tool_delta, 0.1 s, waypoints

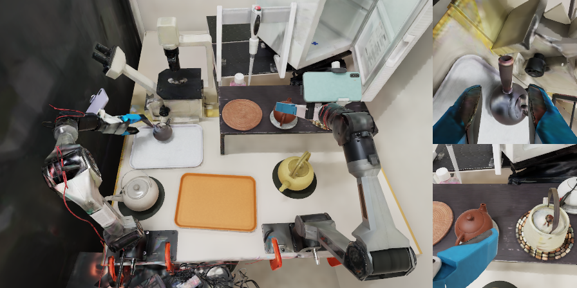R 254 604 533, -3 61 79, 100 2 2, 111. L -329 806 624, 39 71 59, 63 -67 40, 56. Camera 905, -1 84 54, 100 1 0

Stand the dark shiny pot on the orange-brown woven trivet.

R501500500500499500501 L500499517500500499499
